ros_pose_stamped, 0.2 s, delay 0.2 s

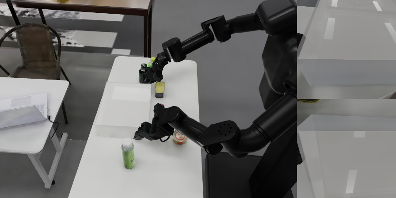R 607 -246 45, 51 24 -83, 85 2 53, 0. L 595 114 42, 63 -20 -75, -77 -3 -64, 0. Camera 461 865 1050, 7 -71 -70, -99 -10 0
right_pose: {position: {x: 0.6071, y: -0.2461, z: 0.0451}, orientation: {x: 0.645, y: 0.705, z: 0.273, w: 0.112}}
right_gripper: {position: 0.0000}
left_pose: {position: {x: 0.5952, y: 0.1144, z: 0.0417}, orientation: {x: -0.646, y: 0.676, z: -0.311, w: 0.170}}
left_gripper: {position: 0.0000}

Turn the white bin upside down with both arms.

right_pose: {position: {x: 0.6035, y: -0.2400, z: 0.0334}, orientation: {x: 0.641, y: 0.708, z: 0.276, w: 0.109}}
left_pose: {position: {x: 0.5934, y: 0.1030, z: 0.0339}, orientation: {x: -0.640, y: 0.679, z: -0.320, w: 0.164}}
